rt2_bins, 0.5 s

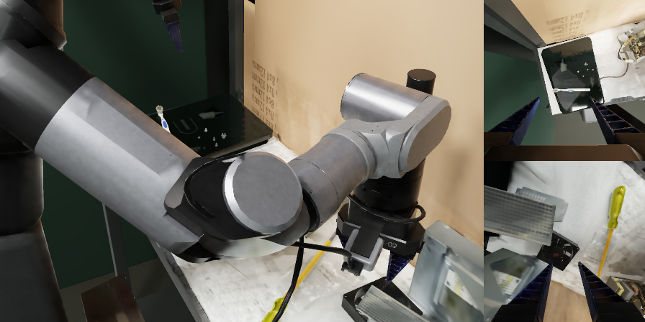R 443 -291 92, -3 -6 -100, -57 82 -3, 51. L 372 352 244, 26 -4 -97, -16 -99 0, 102. Camera 9 -743 716, 35 74 -57, 90 -43 0

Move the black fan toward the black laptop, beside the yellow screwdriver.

0 138 121 115 127 125 66 0 128 128 128 128 128 128 0
